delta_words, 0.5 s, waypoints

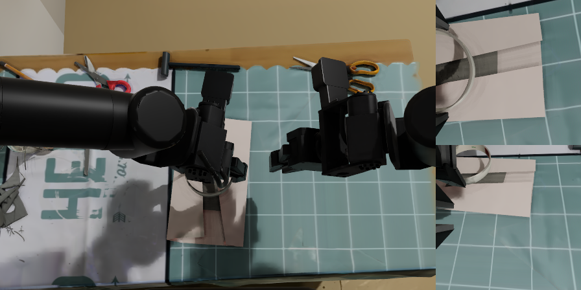R 94 778 188, -43 90 0, 90 43 0, 19. L -30 824 185, 0 100 0, 98 0 -17, 88. Camera 872, -2 96 27, 100 2 0

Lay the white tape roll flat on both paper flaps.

R right 0 tipaway 0 open 2 L left 3 down 25 near 1 tipaway 0 close 18
